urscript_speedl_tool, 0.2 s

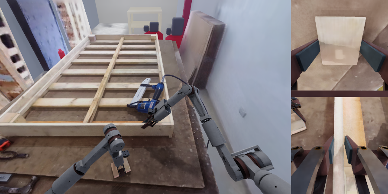R -10 627 501, -61 79 1, 1 0 100, 19. L -132 730 309, 0 100 0, 41 0 -91, 69. Base. Head 0 40. Camera 743, 0 64 77, 100 1 0

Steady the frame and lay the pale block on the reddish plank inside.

speedl(in_tool([0.000, 0.000, 0.000, 0.00, 0.00, 0.00]), a=5) # right
rq_move(255) # right
speedl(in_tool([-0.018, -0.028, -0.133, 0.04, -0.02, -0.46]), a=5) # left
rq_move(65) # left
set_base([0.000, 0.000, 0.00])
set_head([0.00, 0.00])
